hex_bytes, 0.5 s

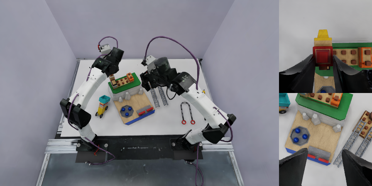R 50 624 448, -57 59 58, 71 -1 70, 56. L -180 670 573, -34 61 71, 89 -2 45, 31. Camera 950, 1 86 51, 100 -1 0

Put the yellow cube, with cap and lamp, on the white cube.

80080080080080080063D79F82F8818347C3846CF8
